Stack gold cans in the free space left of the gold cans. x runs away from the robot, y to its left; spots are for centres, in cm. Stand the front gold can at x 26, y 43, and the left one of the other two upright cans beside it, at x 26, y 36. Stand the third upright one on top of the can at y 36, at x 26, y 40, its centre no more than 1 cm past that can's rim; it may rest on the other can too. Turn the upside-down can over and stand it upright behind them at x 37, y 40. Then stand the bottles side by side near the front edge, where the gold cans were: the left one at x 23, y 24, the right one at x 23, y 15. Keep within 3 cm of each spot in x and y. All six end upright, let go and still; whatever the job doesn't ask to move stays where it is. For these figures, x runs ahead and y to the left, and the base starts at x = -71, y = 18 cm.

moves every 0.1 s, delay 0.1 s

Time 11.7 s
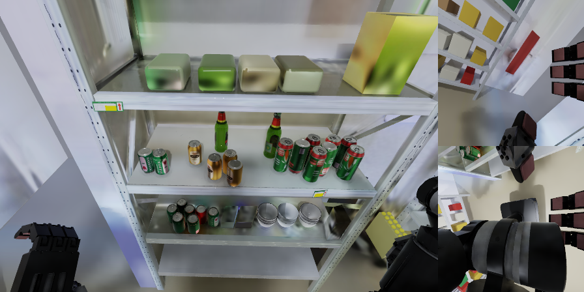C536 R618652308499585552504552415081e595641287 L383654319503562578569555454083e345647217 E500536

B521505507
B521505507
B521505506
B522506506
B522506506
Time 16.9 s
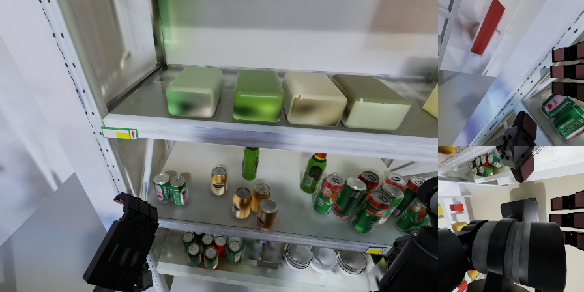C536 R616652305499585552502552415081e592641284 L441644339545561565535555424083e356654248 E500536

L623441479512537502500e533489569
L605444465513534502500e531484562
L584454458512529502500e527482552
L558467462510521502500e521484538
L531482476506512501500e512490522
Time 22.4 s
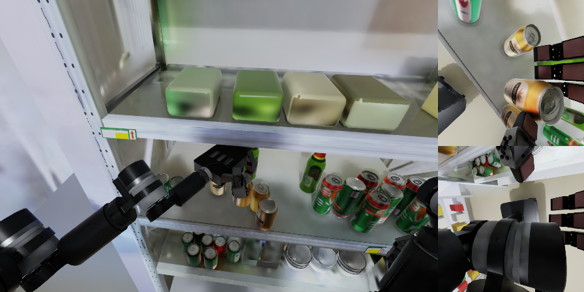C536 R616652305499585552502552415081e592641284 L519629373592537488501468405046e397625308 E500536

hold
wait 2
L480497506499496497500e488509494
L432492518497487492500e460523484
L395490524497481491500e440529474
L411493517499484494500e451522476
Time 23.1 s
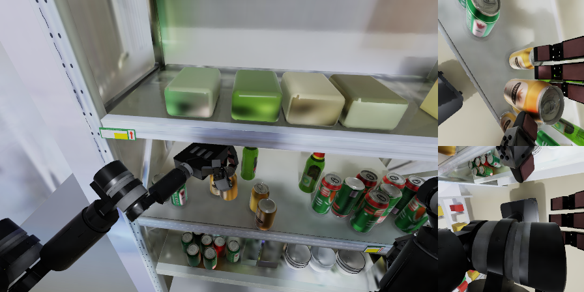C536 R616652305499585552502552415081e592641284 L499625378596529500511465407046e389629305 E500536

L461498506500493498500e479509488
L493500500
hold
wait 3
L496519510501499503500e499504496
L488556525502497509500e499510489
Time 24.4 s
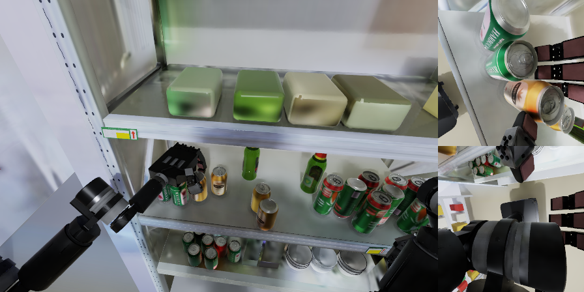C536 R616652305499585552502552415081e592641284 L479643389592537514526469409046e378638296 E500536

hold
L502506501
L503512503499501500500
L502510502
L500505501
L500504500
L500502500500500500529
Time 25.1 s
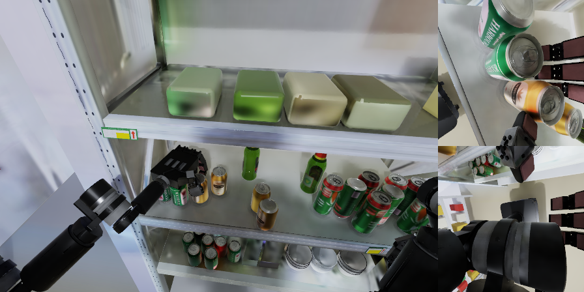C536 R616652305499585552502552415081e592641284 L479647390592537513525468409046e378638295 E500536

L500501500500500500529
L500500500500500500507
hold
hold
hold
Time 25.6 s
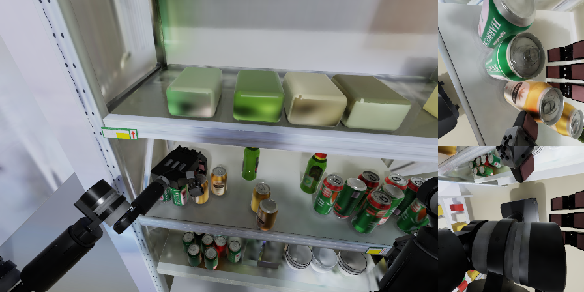C536 R616652305499585552502552415081e592641284 L479647390592537513525468409073e378638295 E500536

hold
L500498497500500500508
L500496494500500500508
L500484497
L501472500
L501467501
L500466500
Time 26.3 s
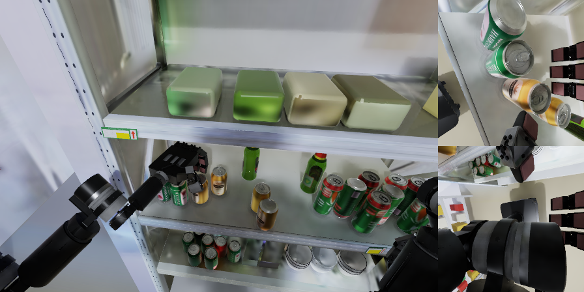C536 R616652305499585552502552415081e592641284 L479639388592537513526468409081e378636298 E500536

L500481501
L501495501
hold
hold
L506500504e505499502
L520499515500500499500e520495507
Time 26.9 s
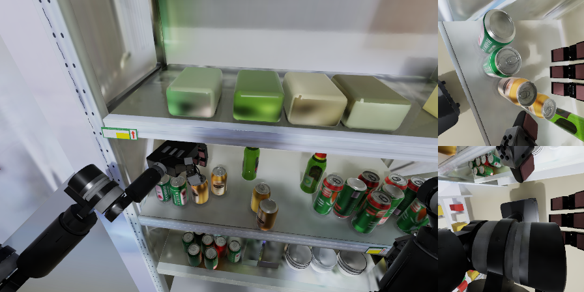C536 R616652305499585552502552415081e592641284 L480632389592537513526468409081e380632302 E500536

L534498523e535490511
L542499523e542486512
L540500518e540486509
L527500510501500501500e527491505
L511500502e511496502
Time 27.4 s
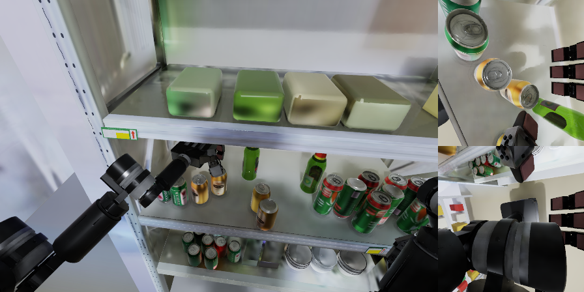C536 R616652305499585552502552415081e592641284 L497632399592536513525468409081e395627306 E500536

L502500500
hold
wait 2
L499500500
L497500500
L498506500
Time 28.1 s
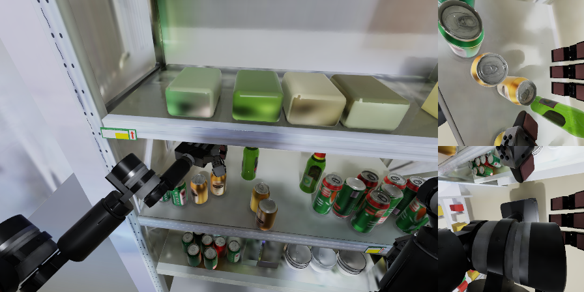C536 R616652305499585552502552415081e592641284 L498632399592537513526469409081e397627306 E500536

L499512500
L500514499
L500514499
L500512500
L500512500
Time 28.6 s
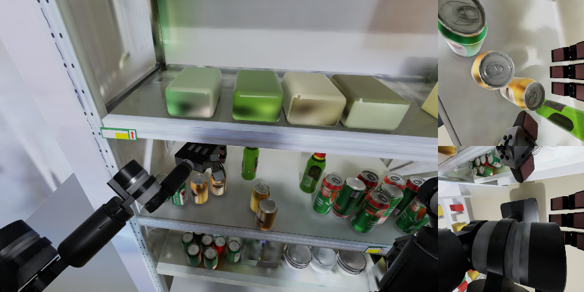C536 R616652305499585552502552415081e592641284 L498638399592537513526469409081e397629304 E500536

L500513499
L500514499
L500514500
L500511500
L499508503499500500492
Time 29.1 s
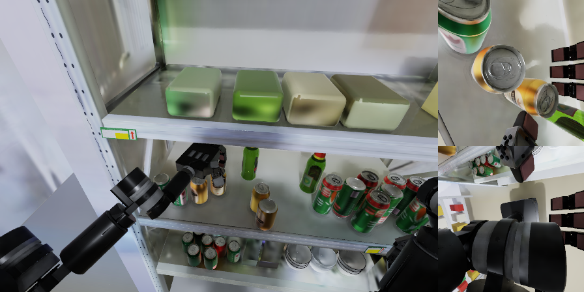C536 R616652305499585552502552415081e592641284 L498645399592537513526469409081e398632301 E500536

L499507506499500500492
L500504504
L500501501500500500473
L500500500500500500473
hold
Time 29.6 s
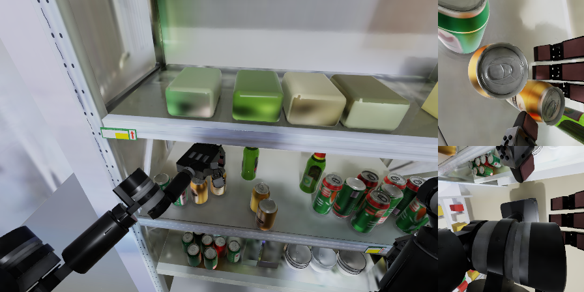C536 R616652305499585552502552415081e592641284 L498648401592537513526468409047e398632301 E500536

hold
hold
L500480500
L500459500
L500472501
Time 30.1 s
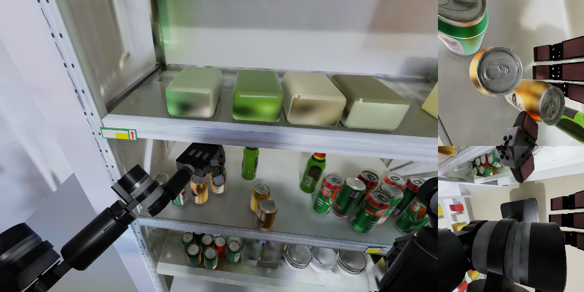C536 R616652305499585552502552415081e592641284 L498642401592537513526468409046e398630303 E500536

L500493501
hold
hold
L503504487501505500500e487502500
L507516457501515500500e462504501
L504523449500516501500e457504500
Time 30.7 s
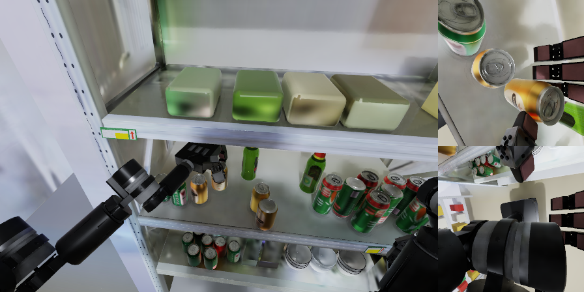C536 R616652305499585552502552415081e592641284 L500639395593536506519468407046e394628306 E500536

L499514475500507501500e479501500
L499503496
hold
hold
hold
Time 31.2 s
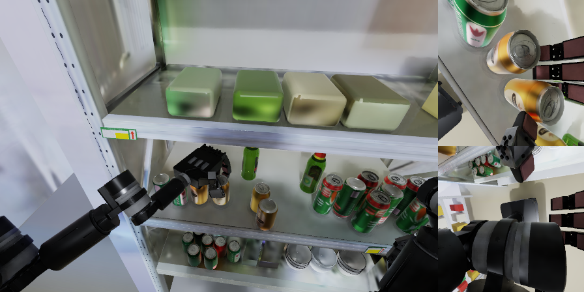C536 R616652305499585552502552415081e592641284 L500644385593537497509469406046e384629306 E500536

L497502501
L493504501
L493504501
L494504501
L494504501
L495503501e500506494
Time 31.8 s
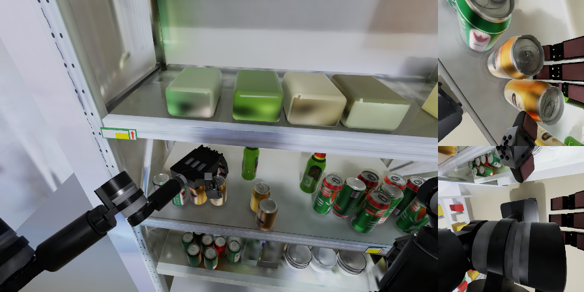C536 R616652305499585552502552415081e592641284 L497646386593537497509469405046e382630305 E500536

L498503501e503506494
L500504500
L500502500
L500501499499500500529
L500500499499500500529
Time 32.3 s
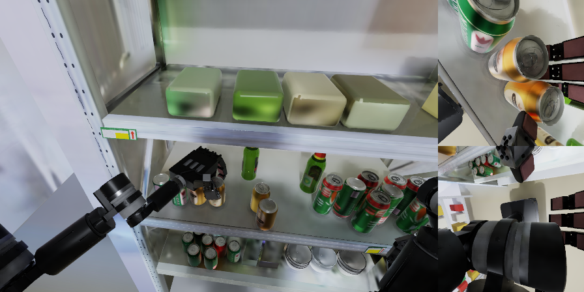C536 R616652305499585552502552415081e592641284 L496647386593537497509468406057e382632303 E500536

L500500500500500500507
hold
hold
hold
hold
L500499499500500500531
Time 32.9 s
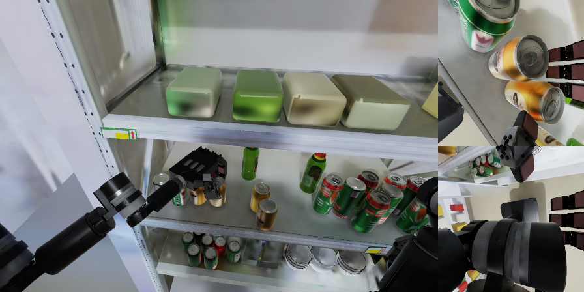C536 R616652305499585552502552415081e592641284 L496647386593537497509468406074e381631303 E500536

L500498497500500500531
L500498497500500500508
L499499497
L499499497e502505495
Le503505495
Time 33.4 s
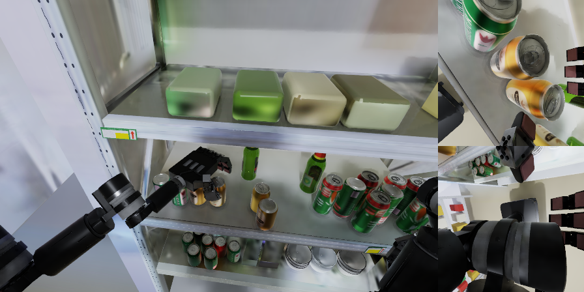C536 R616652305499585552502552415081e592641284 L496647385593537497509468406104e381632303 E500536

L502496496
L502491494
L501494496
L501498499
hold
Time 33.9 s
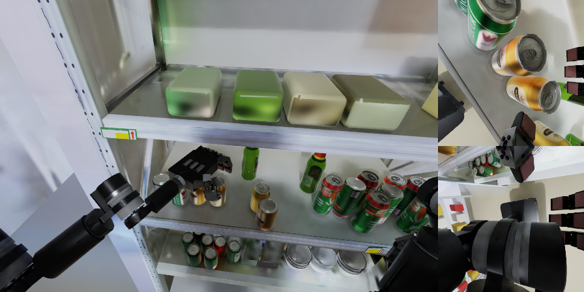C536 R616652305499585552502552415081e592641284 L496645383593537497509468406104e382633302 E500536

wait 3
R496499504500494498500e495500499
R483497516502479494500e481499495
R465493532505463489500e467499490
R445488542507453487500e460497486
R430483544509452488500e460495484
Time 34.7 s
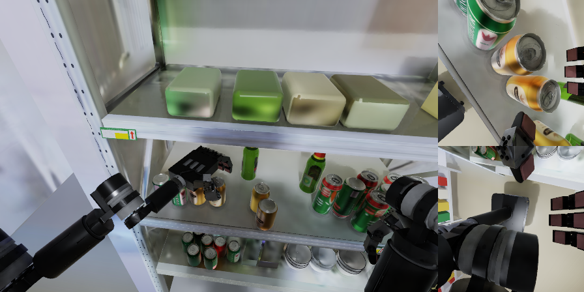C536 R605649315488583554543553427081e583641281 L496645383593537497509468406104e382633302 E500536

R430482536510460492500e467495485
R450487520507474496500e479497490
R480495506503491499500e493499495
R496500501
hold
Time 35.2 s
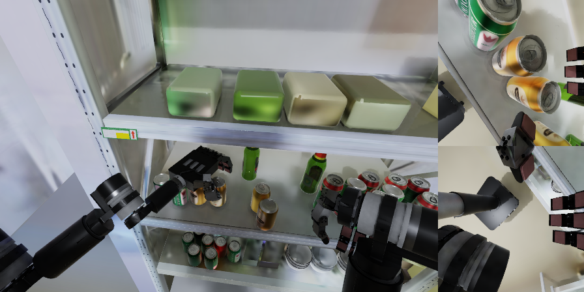C536 R581643328469579553577554464081e570639276 L496645383593537497509468406104e382633302 E500536

hold
hold
R498498503501499499500e500500501
R489495511505498497500e500499502
R478491521510497495500e500499504
R469488527513496493500e501498507
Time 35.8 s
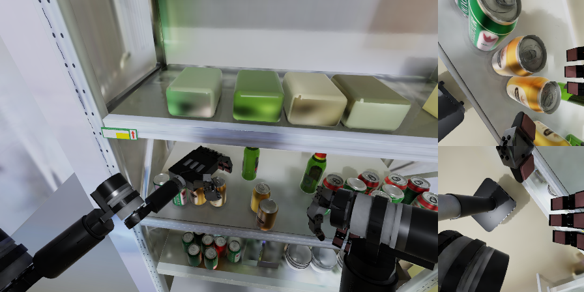C536 R577642332471577557579553469081e571639277 L496645383593537497509468406104e382633302 E500536

R461486530516494491500e502497509
R457486531519493490500e502497511
R455487530520493491500e503496512
R455489528520492491500e503495512
R458492525519492491500e504495512
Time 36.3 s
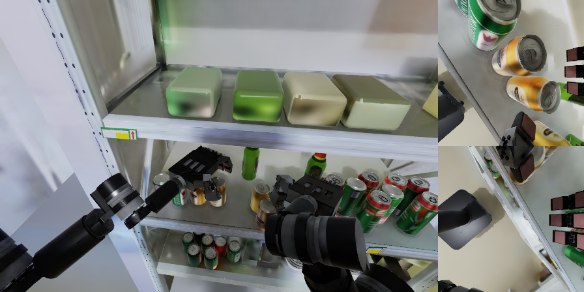C536 R555635349474556578589546496081e572637282 L496645383593537497509468406104e382633302 E500536

R463495521518493492500e504495512
R471496517515494493500e504495511
R479497512511495494500e503496508
R488499506507497497500e502498504
R496500502e501499501
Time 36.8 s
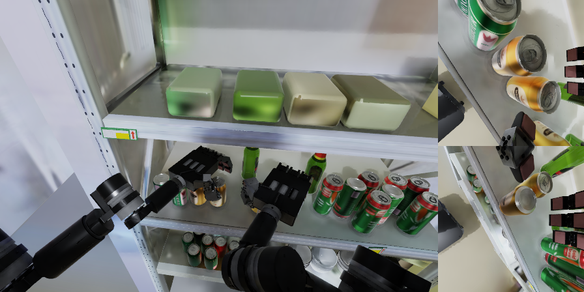C536 R538632359470536588593533518081e574635287 L496645383593537497509468406104e382633302 E500535

hold
hold
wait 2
R502500501
R504500503499500500500
R503506502
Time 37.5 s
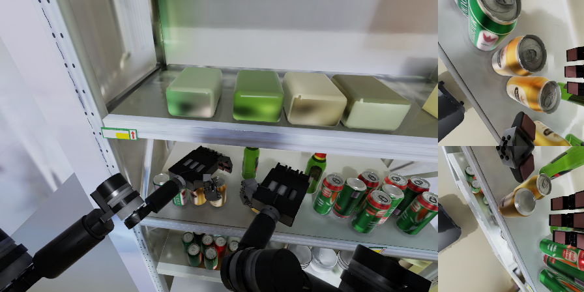C536 R538633359470535589593533519081e574635287 L496645383593537497509468406104e382633302 E500535

R501511500
R500513500e501509488
R500514500e500509488
R500513498
R500512499
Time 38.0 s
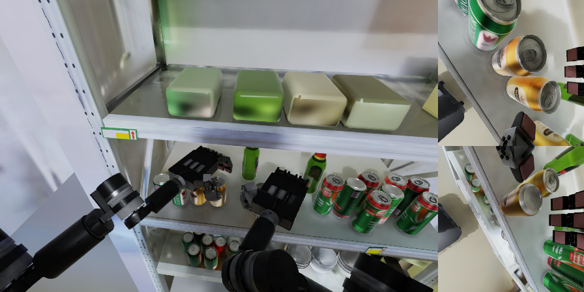C536 R538638360470535588593533519081e575638284 L496645383593537497509468406104e382633302 E500535

R500513500
R501513500
R501514500
R500512500
R503508501500500499493e502506491
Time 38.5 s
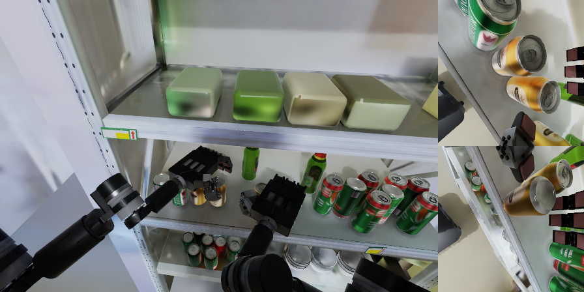C536 R538645360470535588593533519081e577640282 L496645383593537497509468406104e382633302 E500535

R506507503500500499493e504507491
R504505501
R502501500500500500470
R500500500500500500470
hold
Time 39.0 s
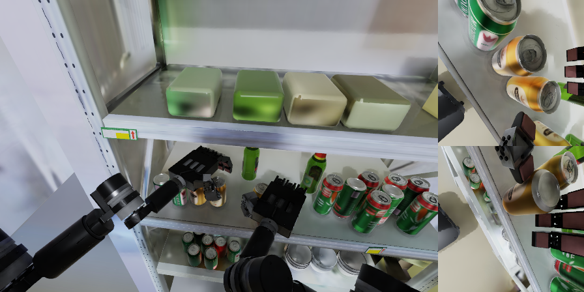C536 R540648361470536588593532519045e577642280 L496645383593537497509468406104e382633302 E500535

hold
hold
hold
hold
R500480500
R500460500
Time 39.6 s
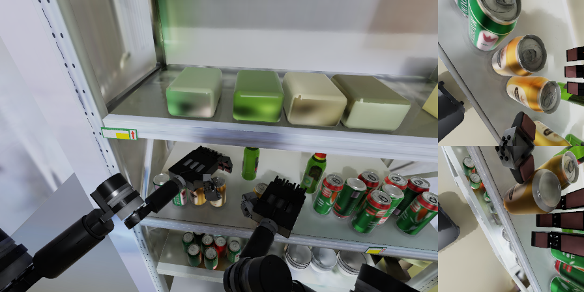C536 R540646360470536588593532519044e577642280 L496645383593537497509468406104e382633302 E500536

R499474501
R499494501
hold
hold
R500502499498500502500e501500500
R500507497495499508500e503500501
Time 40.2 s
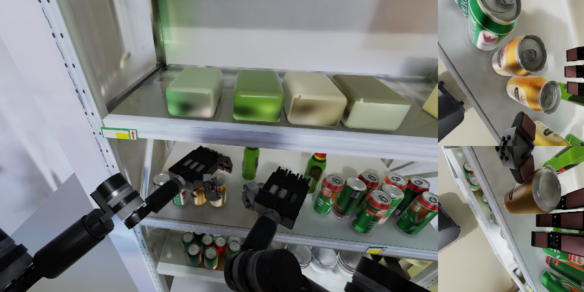C536 R540638360470536588593533518044e576639283 L496645383593537497509468406104e382633302 E500536

R499512495491499515500e507501502
R498513491487499519500e507500503
R496510488486498523500e509501503
R494503486487497525500e512501504
R493494484488497525500e512500505
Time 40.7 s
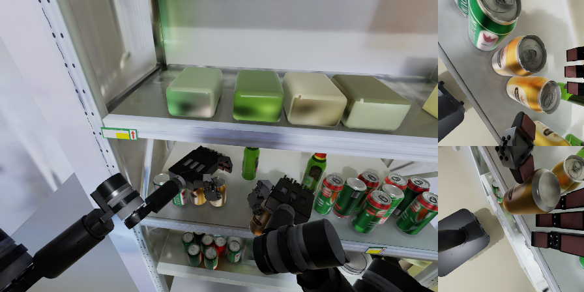C536 R538643355453540578575566511043e579640284 L496645383593537497509468406104e382633302 E500536

R494487484491496524500e512500504
R496483485493495521500e513501504
R499481487495496517500e510500504
R500483490498498513500e508500503
R500490494499499507500e505500502
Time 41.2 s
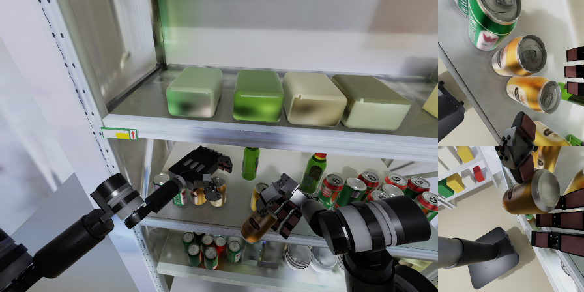C536 R535636347433528569542590504043e585640286 L496645383593537497509468406104e382633302 E500536

R501497498e501500501
hold
hold
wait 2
R498502499499500502500e500501498
R494508494495499506500e500505492
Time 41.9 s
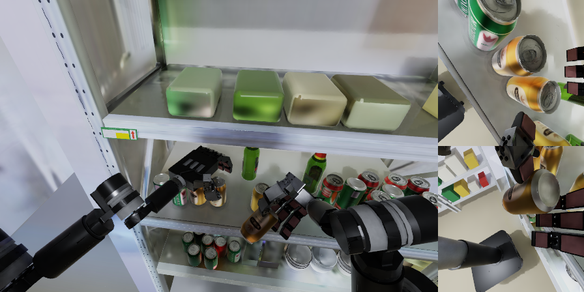C536 R535634346431526568538592504043e586640285 L496645383593537497509468406104e382633302 E500536

R489515488490499511500e499509484
R484520484487500516500e498513477
R482522480484501521500e499515470
R482522476480502525500e499516465
R485518476479505527500e499515461
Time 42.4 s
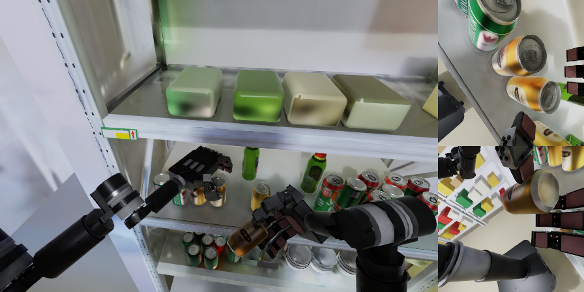C536 R527643338424518563508598481043e586646274 L496645383593537497509468406104e382633302 E500536

R489512478478508529500e500514458
R495508482478510531500e500512457
R503505487478512530500e501510456
R512503491479513528500e501507459
R518501496481515527500e502505460
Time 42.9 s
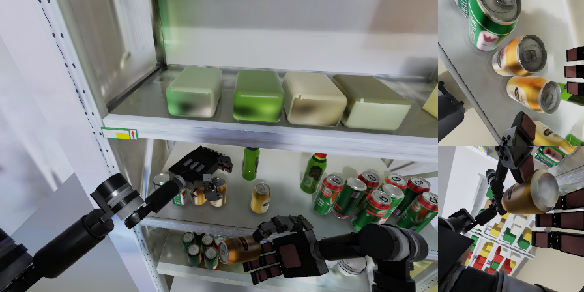C536 R524647329431502572450570450043e586653252 L496645383593537497509468406104e382633302 E500536

R522502498483515523500e502503464
R524503499487512518500e501501471
R520503500490509513500e501500479
R512502500494506507500e501500488
R504501500498502502500e500500495
